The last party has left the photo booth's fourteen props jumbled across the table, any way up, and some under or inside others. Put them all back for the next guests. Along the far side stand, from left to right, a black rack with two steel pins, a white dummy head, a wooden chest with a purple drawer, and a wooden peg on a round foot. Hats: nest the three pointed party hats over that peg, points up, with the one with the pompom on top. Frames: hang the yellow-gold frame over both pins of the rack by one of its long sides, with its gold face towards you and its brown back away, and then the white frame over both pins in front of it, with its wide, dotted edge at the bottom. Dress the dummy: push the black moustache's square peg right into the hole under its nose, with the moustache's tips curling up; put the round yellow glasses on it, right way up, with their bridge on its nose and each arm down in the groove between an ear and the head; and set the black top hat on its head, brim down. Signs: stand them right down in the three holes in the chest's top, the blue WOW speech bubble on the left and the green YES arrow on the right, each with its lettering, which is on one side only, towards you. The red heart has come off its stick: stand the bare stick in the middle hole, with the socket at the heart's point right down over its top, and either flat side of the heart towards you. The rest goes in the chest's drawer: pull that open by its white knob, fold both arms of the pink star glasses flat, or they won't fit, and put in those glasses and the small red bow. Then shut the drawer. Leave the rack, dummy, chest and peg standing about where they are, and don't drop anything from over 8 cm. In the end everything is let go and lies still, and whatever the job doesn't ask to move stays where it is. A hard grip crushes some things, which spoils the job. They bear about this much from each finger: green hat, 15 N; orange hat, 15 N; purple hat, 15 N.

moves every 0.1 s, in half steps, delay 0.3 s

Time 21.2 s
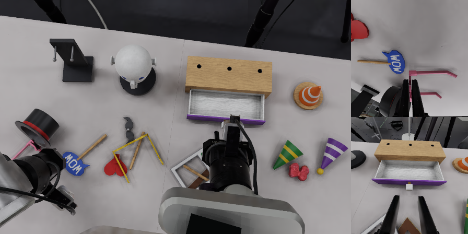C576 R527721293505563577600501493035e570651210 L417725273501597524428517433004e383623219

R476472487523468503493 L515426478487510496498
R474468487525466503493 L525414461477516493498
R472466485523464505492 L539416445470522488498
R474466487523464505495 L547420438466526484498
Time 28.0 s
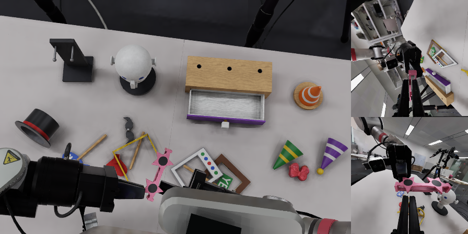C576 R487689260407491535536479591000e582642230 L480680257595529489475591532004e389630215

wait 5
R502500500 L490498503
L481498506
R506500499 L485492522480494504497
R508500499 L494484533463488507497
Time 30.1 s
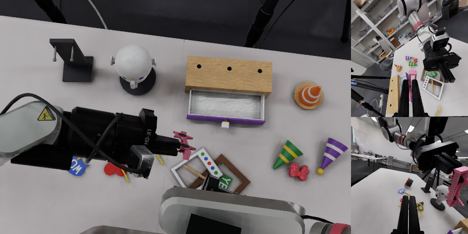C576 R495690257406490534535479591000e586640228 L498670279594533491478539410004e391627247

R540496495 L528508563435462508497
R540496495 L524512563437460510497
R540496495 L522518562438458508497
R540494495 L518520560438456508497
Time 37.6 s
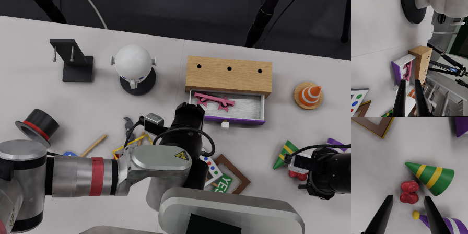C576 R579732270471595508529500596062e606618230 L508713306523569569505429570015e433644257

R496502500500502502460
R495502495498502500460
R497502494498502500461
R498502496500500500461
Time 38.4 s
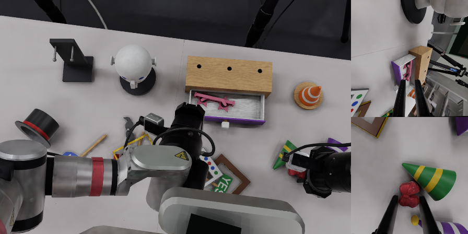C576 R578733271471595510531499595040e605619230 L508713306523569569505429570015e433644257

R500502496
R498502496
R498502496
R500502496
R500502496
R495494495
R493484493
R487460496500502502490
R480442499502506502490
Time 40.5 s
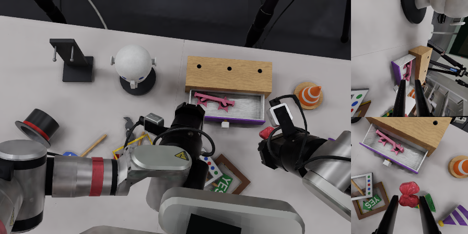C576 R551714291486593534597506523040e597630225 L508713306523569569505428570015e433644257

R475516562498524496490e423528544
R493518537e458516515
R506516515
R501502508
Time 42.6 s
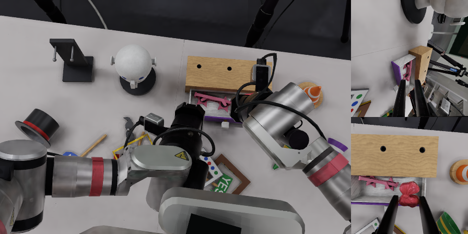C576 R543720310501594534600502491040e575642238 L508713306523569569505428570015e433644257

R498518498
R498510498
R498506498
hold
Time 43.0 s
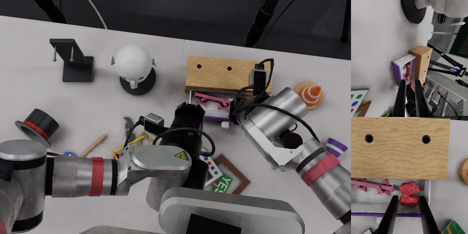C576 R543727310502595532599502490040e572643238 L508713306523569569505428570015e433644257

hold
hold
hold
hold
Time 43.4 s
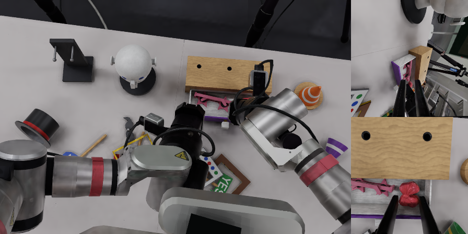C576 R543728310502595532599502490040e572643238 L508713306523569569505428570015e433644257

hold
hold
R500500500500500500514
R500500500500500500508
R500500500500500500505
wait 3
R500492498 L496498500
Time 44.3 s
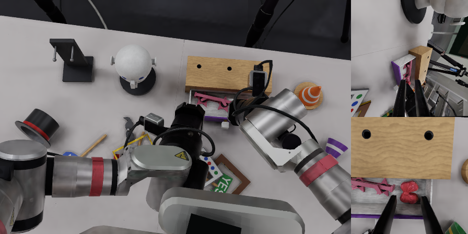C576 R543728310502595532599502490047e572643238 L508713306523569569505428570015e433644257

R500484496 L490496499
R503470490 L480494499
R504460483 L472492500
R497454476500498500500 L460488499
R492454471500494500500 L453486496
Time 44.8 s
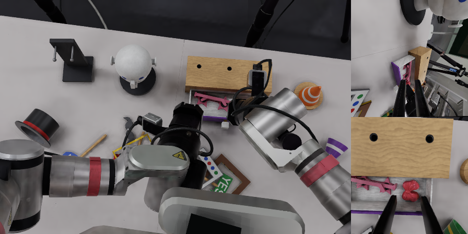C576 R542724309501595532600502491047e574643237 L506712306523569569505428570015e430643258

R475484461502480500480 L444484489
R460514451500468500480e504510469 L439482483
R450526442500466500473e498512470 L443482483e443488479
R447524446502468500482 L450482486e449488478
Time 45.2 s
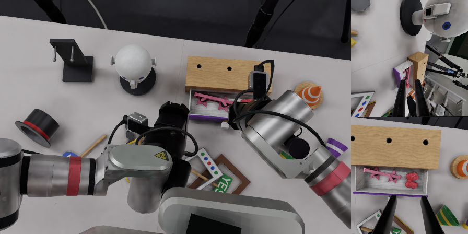C576 R539716304499594534600502498038e578643233 L496709305523569569505428570015e421641257

R458534457500474498486 L459482493
R468542474500482498494 L468484498
R485540492500492500500 L480488499
R499532504 L488492500
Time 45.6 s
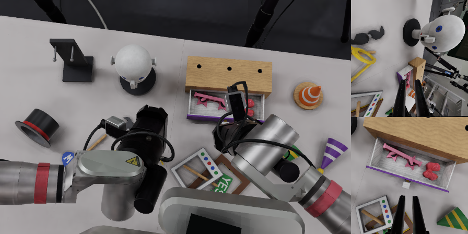C576 R529722293492594533598501522007e577645229 L485705302523569569505429570015e410638255

R503516506 L496496500
hold
hold
hold
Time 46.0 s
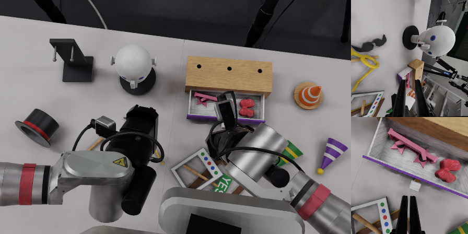C576 R528728293491594533597500525003e575646229 L482704301523569569506428570015e406637254

hold
R500500504
R501502508
R502502518
R503500528
R505498540
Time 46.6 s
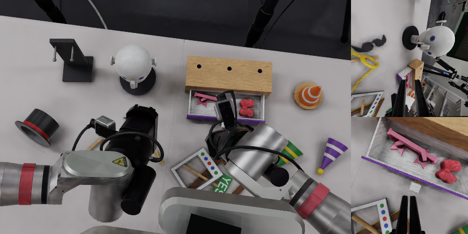C576 R528729293491594533597501525003e574646230 L482704302523569569505428570015e406636254

R504498546
R505498552
R505498554
R504496550
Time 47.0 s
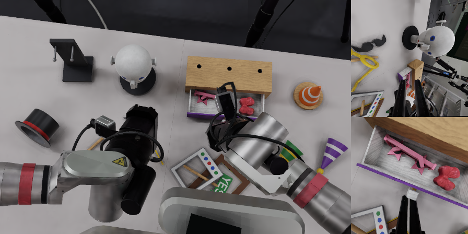C576 R528729300491594532597501526002e572645235 L482704302523569569505428570015e406636254

R504496546
R503498536
R502498528
R500498518
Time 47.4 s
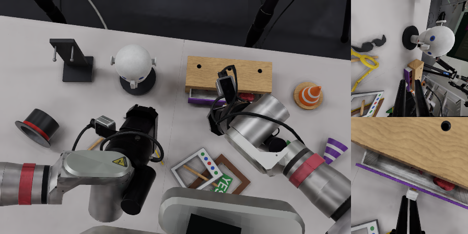C576 R529729310491594532597501526002e569643241 L482704302523569569505428570015e406636254

R502496514
R501496508
R500498504
R498498502
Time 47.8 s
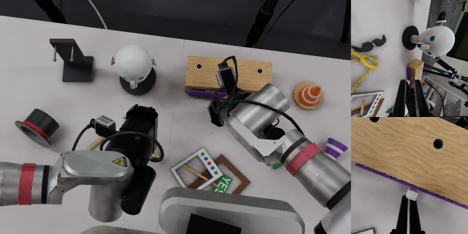C576 R530729313491594532597500526002e567642245 L482704302523569569505428570015e406636254

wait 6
R499496492
R500490484
R504480467500498498500
R505468457
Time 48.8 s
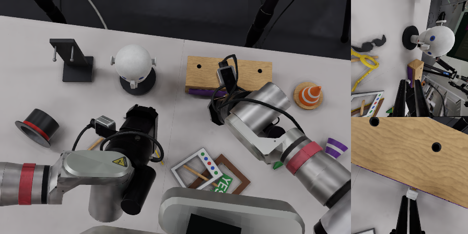C576 R529728314490594533597501525002e568642244 L482704302523569569505428570015e406636254

R516476454496468484507
R535490455492438471507
R544500462490428467512
R547506470490426467510
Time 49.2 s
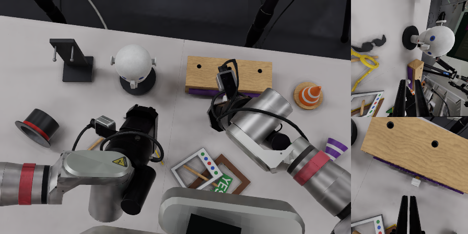C576 R531722305493595530591494542006e574640242 L482704302523569569505428570015e406636254

R553504469490424469513
R556500465490424469509e533476504
R560496460490424469513e536476497
R559492454490424471510
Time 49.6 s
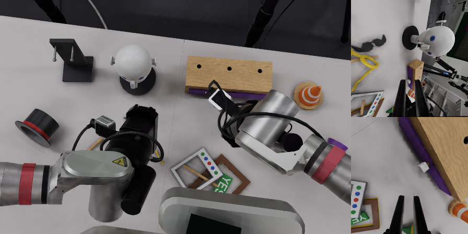C576 R540723299501598522550481585022e582634244 L482704302523569569505428570015e406636254

R558486450490426467513
R552484445490426465509
R541480444494424465512
R539480441495426462509
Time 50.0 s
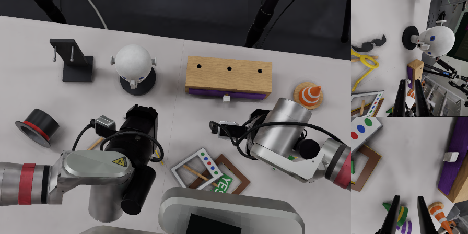C576 R551721290511598519499481598037e589629245 L482704302523569569505428570015e406636254

R535490443495430462511
R536500449496434464507
R529520474498464480500
R522536497497492494500
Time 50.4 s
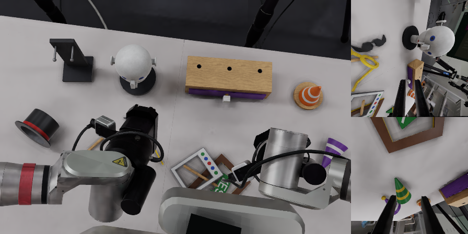C576 R558717279525593525443493582052e593625245 L482704302523569569505428570015e406636254

R512524502
R505508495
R501504494
R501504494
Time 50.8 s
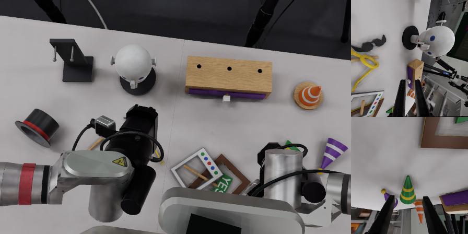C576 R563721277529591529430499572055e593625244 L482704302523569569505428570015e406636254

R501502496
R502502498
hold
hold
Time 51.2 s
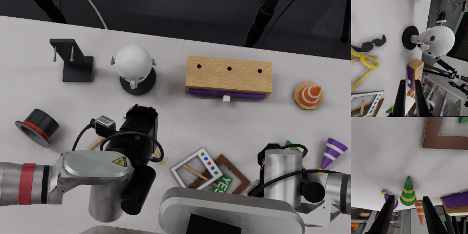C576 R563721277529591528430500572055e593625244 L482704302523569569505428570015e406636254

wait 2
R504510501
R507520505
R511538511
R516550516
R516540512502500500495
R509526511502500500495
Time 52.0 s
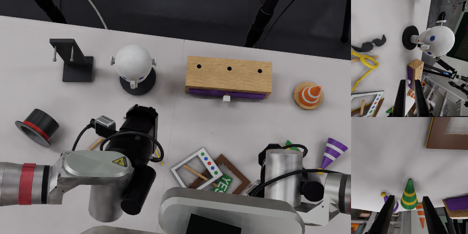C576 R564726278529591528430500572055e592627244 L482704302523569569505428570015e406636254

R505514505500500500495
R502506504500500500495
R500504502500500500495
R500502500500500500495e497496510
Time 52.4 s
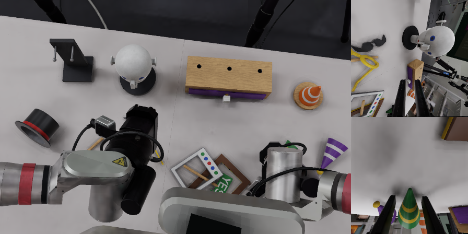C576 R567732280529591529430500572049e589629244 L482704302523569569505428570015e406636254

R500500500500500500495e497494510
R500500500500498500495
R500500500500500500495
R500500500500500500495
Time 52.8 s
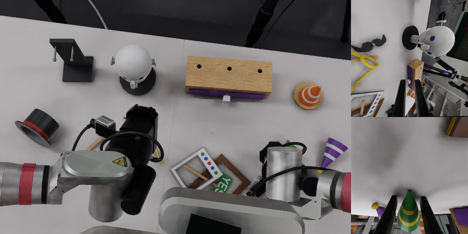C576 R567733280529591529430500572043e589629244 L482704302523569569505428570015e406636254

R500500500500500500495
R500500500500500500495
R500500500500500500495
R500498500500500500495
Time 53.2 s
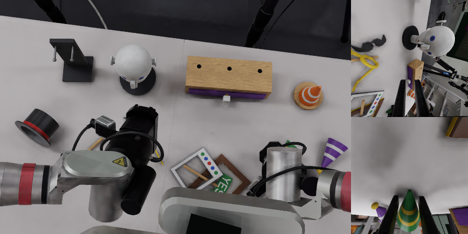C576 R567733280529591529430500571035e589629245 L482704302523569569505428570015e406636254

R500500500500500500495
R500500500500500500495
R500500500500500500508
R500500500
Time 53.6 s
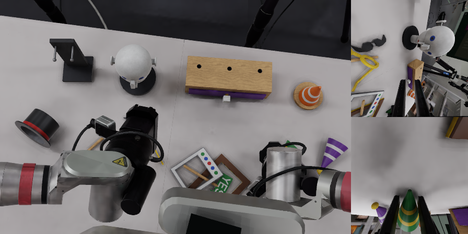C576 R566733280529591529430500571034e589629245 L482704302523569569505428570015e406636254

hold
hold
R500488500
R500478500
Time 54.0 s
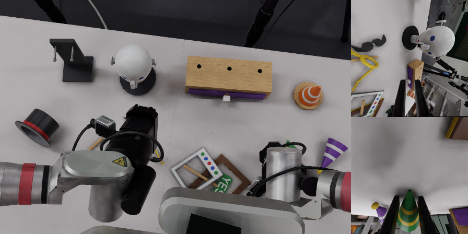C576 R566733280529591529430500571034e590628245 L482704302523569569505428570015e406636254

R499456506500502504500
R497436510501504508500
R485432526504516534500
R472438538507526560500
R475446543508528565500
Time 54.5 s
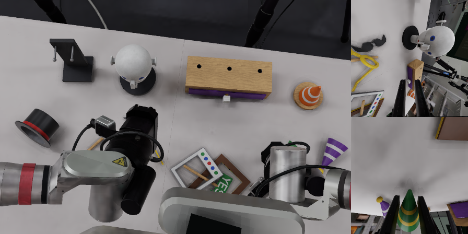C576 R566725280527592527431499572034e595623244 L482704302523569569505428570015e406636254

R474460537506528564500
R481464539508530562500
R485464540510532561500
R489464542512534561500e516492470
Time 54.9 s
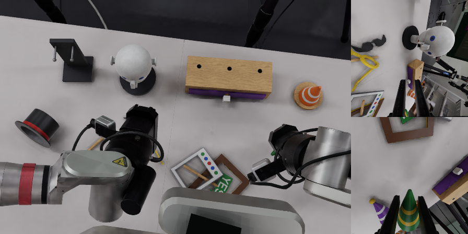C576 R559714287487595530455468583034e605612240 L482704302523569569505428570015e406636254

R494462545513536559500
R500460548518540560500
R502458550520544560500
R510462549519550558500
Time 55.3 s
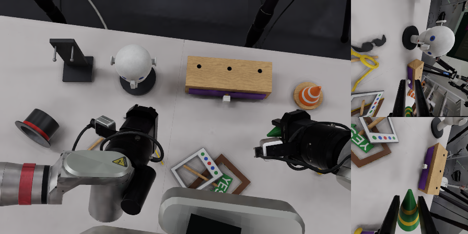C576 R555706296455577545498449586035e608610234 L482704302523569569505428570015e406636254

R512462551522552560500
R528468547519558556500
R537474542515564553500
R553482534512568547500
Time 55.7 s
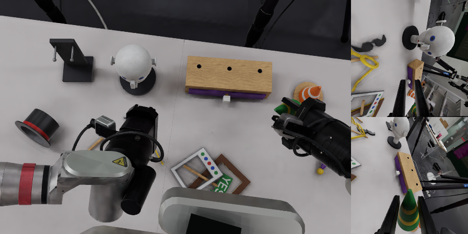C576 R557696308448544573551448568035e607616229 L482704302523569569505428570015e406636254

R562490528509570543500
R573498521503572540500
R577502517501572536500e452556456
R575508521500570534500e444556473
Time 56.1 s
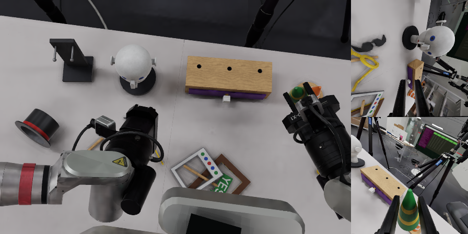C576 R568692316480523595592470526035e601628220 L482704302523569569505428570015e406636254

R576514527500568534500
R546516530500538518500
R512514535500510504500
R502506520
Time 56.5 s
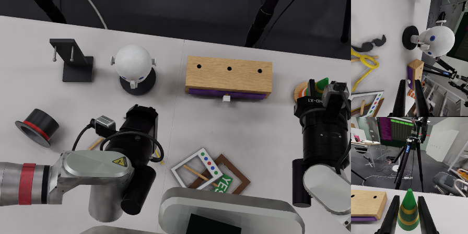C576 R584695320525524594597495475035e592638216 L482704302523569569505428570015e406636254

R499498508
R500498502
R500496502
R499496504
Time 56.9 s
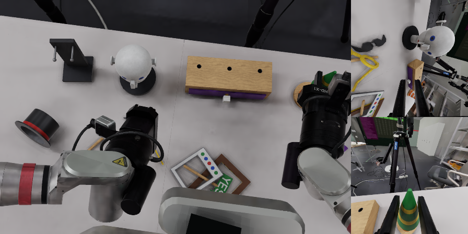C576 R586697324529525592596497471035e587641219 L482704302523569569505428570015e406636254

R500496502
R500498502
hold
hold
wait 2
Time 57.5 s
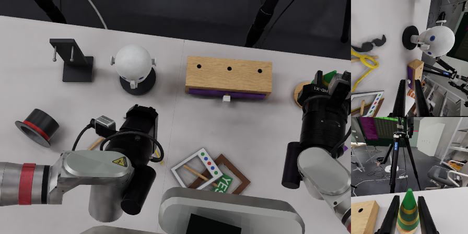C576 R586697324529524592596497471035e587641219 L482704302523569569505428570015e406636254

R500502500
R500506500
R500520498
R498532498
R496548499
R498556500
